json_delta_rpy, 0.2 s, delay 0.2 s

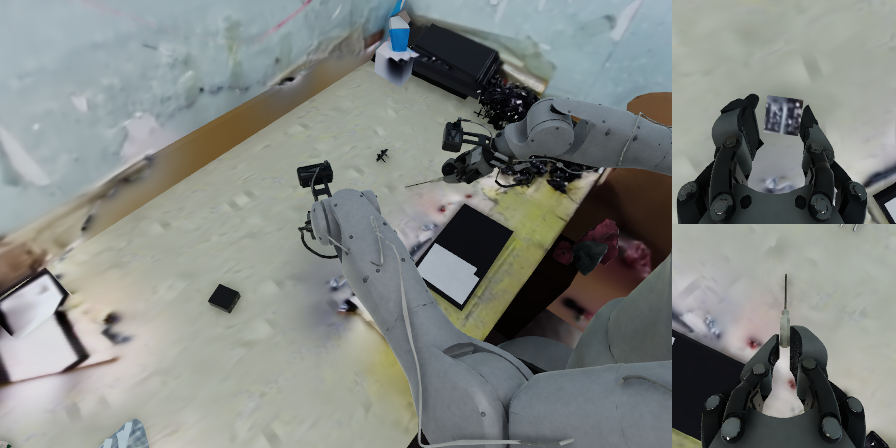R 440 -175 64, 56 30 -77, 47 -88 -1, 10. L 567 115 61, 48 -32 -82, -54 -84 1, 39. Camera 221 476 754, 39 -43 -81, -75 -66 0

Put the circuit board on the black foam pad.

{"right": {"position": {"x": -2.4, "y": -1.7, "z": -4.5}, "rotation": {"roll": -0.7, "pitch": 0.7, "yaw": 0.1}, "grip": 0.00}, "left": {"position": {"x": -21.5, "y": -14.7, "z": 0.0}, "rotation": {"roll": -0.4, "pitch": 0.2, "yaw": 1.1}, "grip": 0.00}}
